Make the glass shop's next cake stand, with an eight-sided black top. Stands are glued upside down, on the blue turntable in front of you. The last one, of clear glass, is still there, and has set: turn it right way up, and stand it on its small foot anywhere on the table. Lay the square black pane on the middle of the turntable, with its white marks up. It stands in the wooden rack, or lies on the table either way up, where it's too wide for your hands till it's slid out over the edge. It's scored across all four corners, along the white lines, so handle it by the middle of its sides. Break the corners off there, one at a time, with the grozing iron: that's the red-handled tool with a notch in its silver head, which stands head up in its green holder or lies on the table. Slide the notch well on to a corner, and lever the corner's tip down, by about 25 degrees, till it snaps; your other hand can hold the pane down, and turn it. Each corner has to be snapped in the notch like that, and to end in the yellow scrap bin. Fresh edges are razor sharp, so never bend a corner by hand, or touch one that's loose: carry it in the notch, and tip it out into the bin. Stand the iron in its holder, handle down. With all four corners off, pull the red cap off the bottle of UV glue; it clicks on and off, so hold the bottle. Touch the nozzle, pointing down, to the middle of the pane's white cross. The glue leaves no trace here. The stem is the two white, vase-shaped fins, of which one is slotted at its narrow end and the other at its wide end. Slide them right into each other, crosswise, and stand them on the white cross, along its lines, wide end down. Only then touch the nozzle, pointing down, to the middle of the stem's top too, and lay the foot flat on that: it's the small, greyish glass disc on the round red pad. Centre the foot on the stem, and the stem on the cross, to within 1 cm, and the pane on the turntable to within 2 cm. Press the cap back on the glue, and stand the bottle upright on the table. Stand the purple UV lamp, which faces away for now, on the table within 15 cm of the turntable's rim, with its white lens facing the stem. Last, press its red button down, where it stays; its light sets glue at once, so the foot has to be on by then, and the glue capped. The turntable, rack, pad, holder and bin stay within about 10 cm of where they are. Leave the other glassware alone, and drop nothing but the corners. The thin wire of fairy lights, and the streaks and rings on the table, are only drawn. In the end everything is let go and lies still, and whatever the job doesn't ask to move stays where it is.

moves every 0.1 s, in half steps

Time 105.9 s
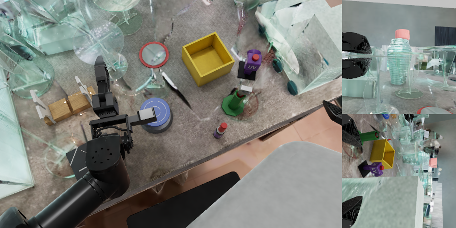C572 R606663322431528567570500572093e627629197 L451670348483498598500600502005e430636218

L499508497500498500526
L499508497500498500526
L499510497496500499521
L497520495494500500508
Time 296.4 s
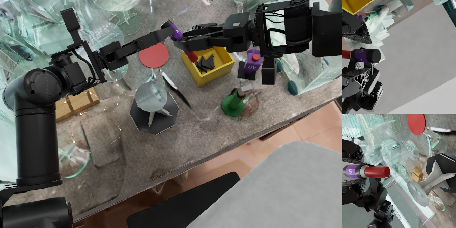C572 R505638342410541516464454419027e636602289 L503635346591492542516415450048e443631241

R513502494493514515490 L489500494
R526516479482524528490 L482502492
R533514475478536541490 L480504489
R544534462472536541490 L477504488
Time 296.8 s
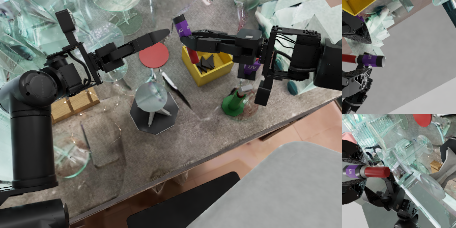C572 R510636341408519534462437432027e644601280 L500635345591493542516415449048e441631240

R543538457469534542490 L471504484
R547536461467534544490 L471504486
R545532458466534546490 L477504488
R546528463465532548490 L482502490
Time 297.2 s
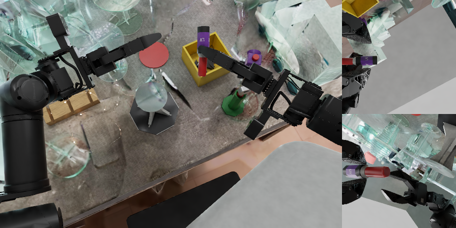C572 R519639337415500553471416454027e647605273 L496635343591493542516415449048e439630238

R547528461465530549490 L485502493
R551524466465530549490e499560445 L487502494
R552522464462526551490e499554441 L487502494
R557516473465526549490 L489504494
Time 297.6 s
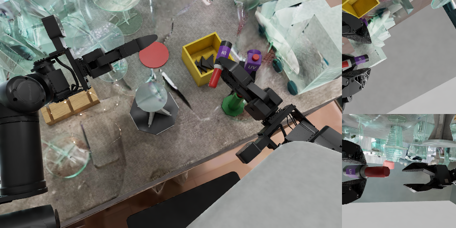C572 R530643330432486572500402481027e646616263 L494635342591492542516415449048e437630237

R557514474467524548490 L495502496
R545510479474518540490 L497502497
R535508484479514531490
R527504488484510524490 L499502497
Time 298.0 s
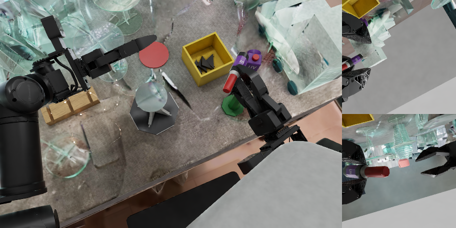C572 R540645326448484584527404499027e647619255 L493635341591492542516415449048e437630237

R522502490487508519490
R527504490486508523490
R533508488482510528490
R549516487475516536490
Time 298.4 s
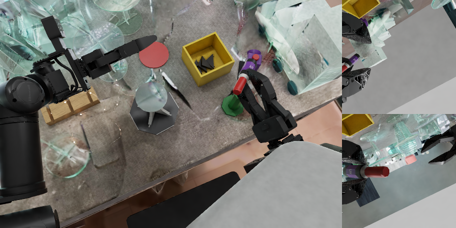C572 R547647324458486590548413509027e649618251 L493635341591492542516415450048e437630237

R558522483470522547490 Le491496497
R564534483465524549490e509496446 Le491494497
R566544486462524551490 L497506501
R568558491462528546490
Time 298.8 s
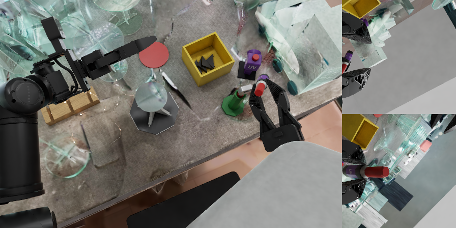C572 R560654321477499597578441518027e651617242 L493635341591492542516415450048e436630237

R564566492462528544490
R560578497460528544490
R561590501458530543490
R553594505462528538490e485518443
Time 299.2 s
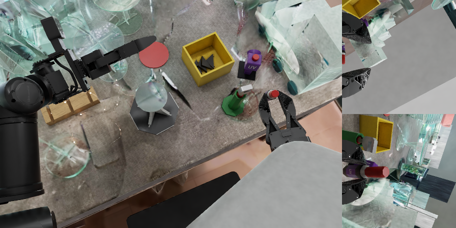C572 R571671320493525597596475513027e650618233 L493635341591492542516415450048e436630237

R548598507464526532490e482522446
R542582507470522526490
R531562508477518520490
R521544507485512514490
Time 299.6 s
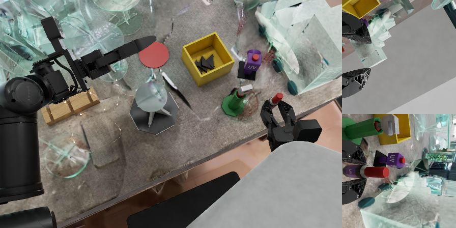C572 R577687321500543590600493503027e647622227 L493635341591492542516415450048e436630237

R514528509491508510490
R509514505494504504490
R505500504
hold
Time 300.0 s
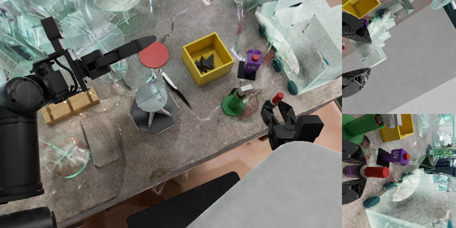C572 R579690322501547588600498500027e647622226 L493635341591493542516415450048e436630237

Re497502491
Re497504491
hold
hold
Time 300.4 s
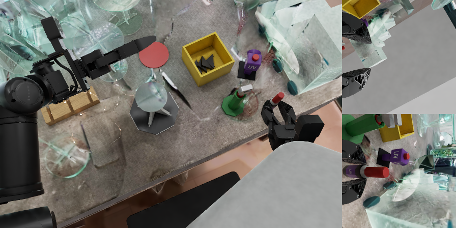C572 R579690322501547588600498500027e646623225 L493635341591493542516415450048e436630237

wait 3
R500506500
R500512500
R501518498
R501518498
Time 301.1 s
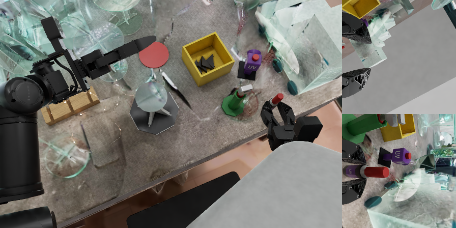C572 R579693321501547588600498500027e645624225 L493635341591493542516415450048e436630237

R501520498
R501520498
R501518498500502500490
R501516498
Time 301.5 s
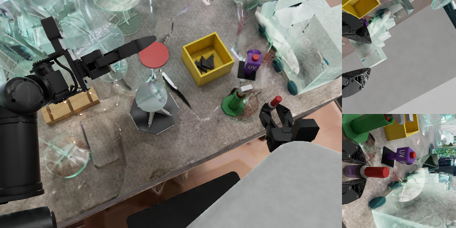C572 R580696321502547588600498499027e644625224 L493635341591493542516415450048e436630237

R500510500
R500504500
R500500500500500500521
R500500500500500500521
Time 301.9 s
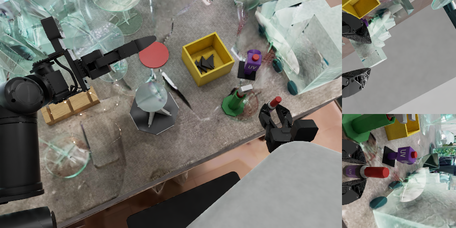C572 R580697321502547588600498499034e643626223 L493635341591493542516415450048e436630237

R500502500500500500519
R500502500500500500509
hold
hold
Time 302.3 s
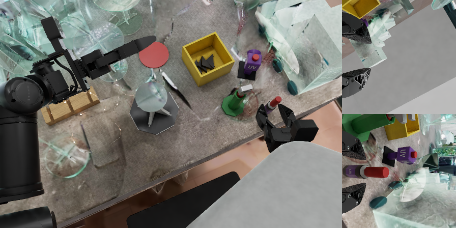C572 R580697321502547588600498499047e644626223 L493635341591493542516415450048e436630237

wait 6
R499494491
R499490483
R500484468
R501480458
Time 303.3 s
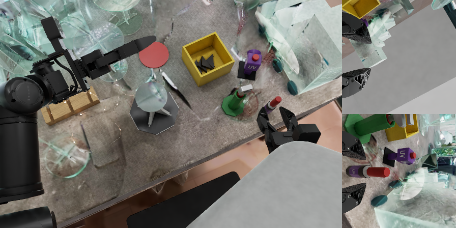C572 R580695318502547588600498499047e644624222 L493635341591493542516415450048e436630237

R499452458495504503500
R499424464492506506500
R497396484491508510500
R501390498486510510500e527450507
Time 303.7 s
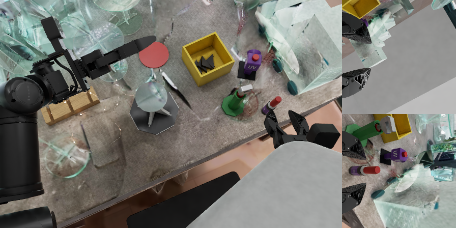C572 R580679311505553584600502493047e650615223 L493635341591493542516415450048e436630237

R493392527482510511500e520474530
R490402549478512510500
R482426568485504508510
R483454572490500505510
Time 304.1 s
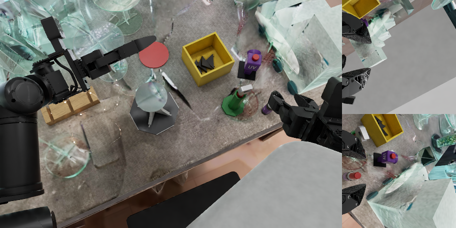C572 R578665319506568573599507486052e652614235 L493635341591493542516415450048e436630237

R491482558491500501508
R493488548494500500500
R490502549488500498500e487508572
R484508560485500499500e483502589
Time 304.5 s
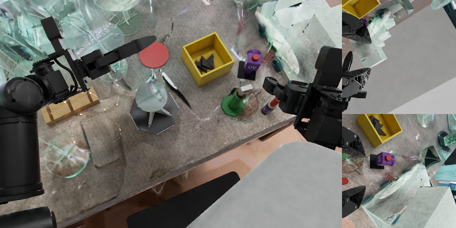C572 R576665327506574567599506485057e651615249 L493635341591493542516415450048e436630237

R473520582481504500500
R466536592475506498500
R464538585480506498500
R463534568487506500500e441532569
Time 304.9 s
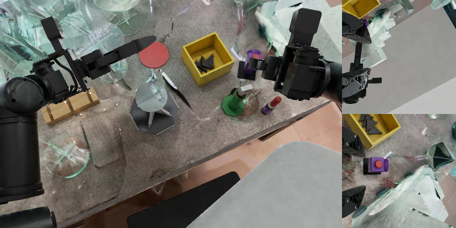C572 R569673344509584553598502480057e640621270 L493635341591493542516415450048e436630237

R472526539491504501500e463510547
R486516523494502498500
R493508508
R496504501
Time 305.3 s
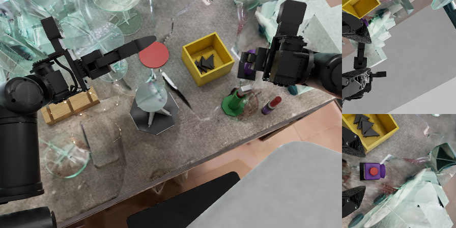C572 R566676349510586550598501479057e635623276 L493635341591493542516415450048e436630237

hold
hold
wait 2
R503508505
R503518509
